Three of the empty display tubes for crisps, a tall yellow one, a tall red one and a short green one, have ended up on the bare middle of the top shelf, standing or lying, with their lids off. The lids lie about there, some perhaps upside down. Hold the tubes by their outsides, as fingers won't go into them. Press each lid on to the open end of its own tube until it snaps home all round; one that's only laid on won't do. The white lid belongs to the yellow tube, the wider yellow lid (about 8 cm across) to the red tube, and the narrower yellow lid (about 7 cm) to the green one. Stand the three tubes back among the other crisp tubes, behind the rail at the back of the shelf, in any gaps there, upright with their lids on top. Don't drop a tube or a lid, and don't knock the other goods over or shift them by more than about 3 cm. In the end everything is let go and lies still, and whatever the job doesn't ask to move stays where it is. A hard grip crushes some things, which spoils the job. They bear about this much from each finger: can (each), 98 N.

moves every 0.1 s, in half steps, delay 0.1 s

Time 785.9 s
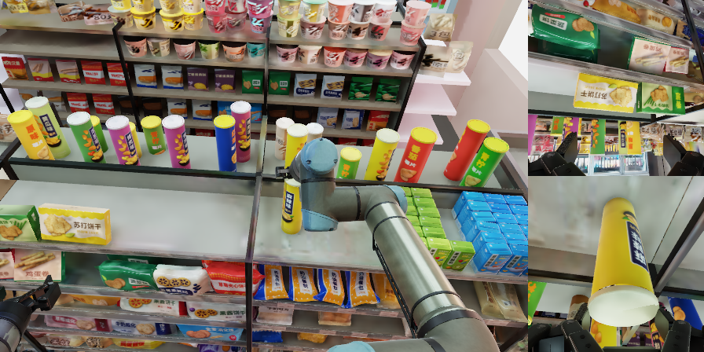C544 R530681441494577563401501490070 L376683353473546585405500470088

R500510500
R500508500
R500508498
R500508500
R500508500
R500508498
R500508498
R500508498
R502508498
R502508498
R502508498
R500508498
R500508498
R500506498500500500518
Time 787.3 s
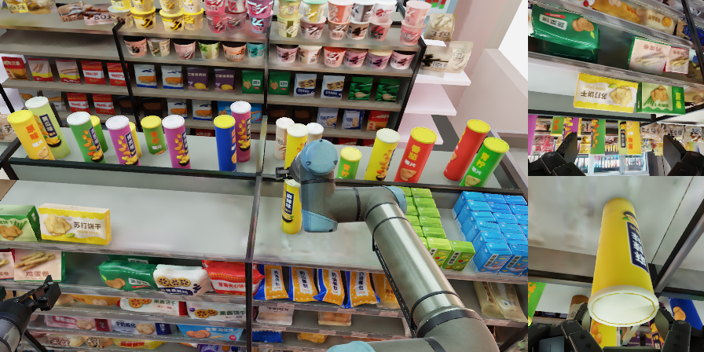C544 R530682441494577564401501490070 L376683353473546585405500470088

R502504498500500500518
R502504498500500500518
R500500500500500500512
R500510500504500500500
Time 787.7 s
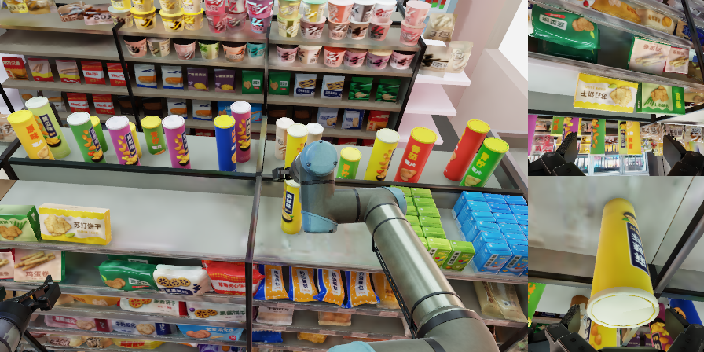C544 R530682441494577564401501490087 L376683353473546585405500470088

R500522498506500501500
R502534496508500501500
R500530496508500503500
R502526498510500501500
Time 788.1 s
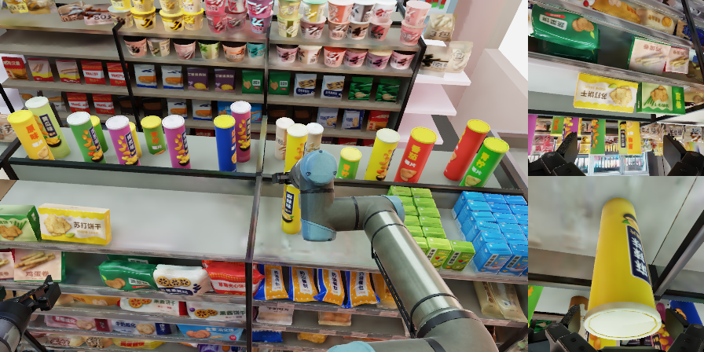C544 R530686440494575566401501490087 L376683353473546585405500470088

R500522498508500503500
R502522498508500501500
R502522498
R502518498504500500500
